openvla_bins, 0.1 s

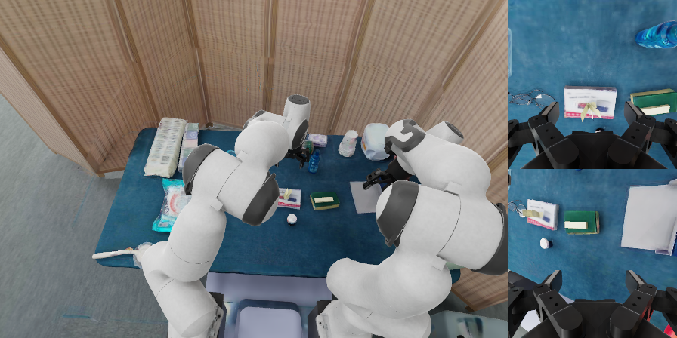R 436 71 1103, -41 56 72, 91 16 39, 84. L 142 -13 1230, -1 64 76, 100 6 -4, 85. Camera 1156, 0 -57 -82

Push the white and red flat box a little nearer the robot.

done
